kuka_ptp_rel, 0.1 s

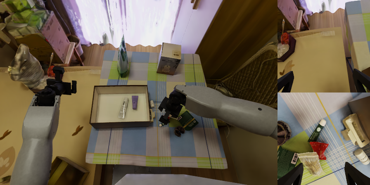R joints -44 -45 82 103 33 0 73, 427 -117 122, -6 4 -100, 52 86 1, 61. L joints -11 24 11 -104 12 44 8, 563 444 215, 78 8 -62, -1 -99 -15, 89. Torso joints -170. Base. Head 0 62. Camera 159 61 860, 47 -2 -88, 1 -100 2

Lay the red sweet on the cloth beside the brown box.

R: PTP_REL {A1 0.20, A2 0.00, A3 0.32, A4 -0.86, A5 0.44, A6 0.30, A7 -0.87}
R: GRIP(62.4)
L: GRIP(88.5)
